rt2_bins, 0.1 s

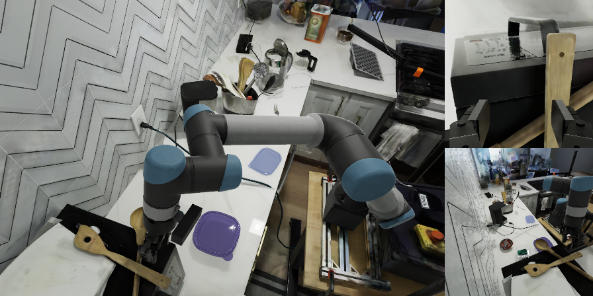R 545 606 400, 7 28 -96, 3 96 29, 46. Camera 314 770 1093, 23 -59 -78, -93 -37 1

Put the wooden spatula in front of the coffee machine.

0 127 129 128 128 128 128 118
